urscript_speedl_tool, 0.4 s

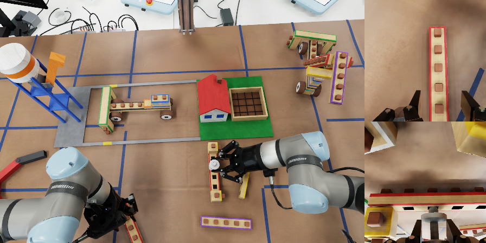R 67 773 183, -79 61 -1, 1 0 -100, 31. L -213 765 11, 20 91 -37, -88 1 -47, 52. Camera 828, -5 91 41, 100 5 0

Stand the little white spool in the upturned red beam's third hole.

speedl(in_tool([0.005, 0.000, 0.004, 0.00, 0.00, 0.00]), a=5) # right
rq_move(254) # right
speedl(in_tool([0.000, 0.000, 0.000, 0.00, 0.00, 0.00]), a=5) # left
rq_move(104) # left
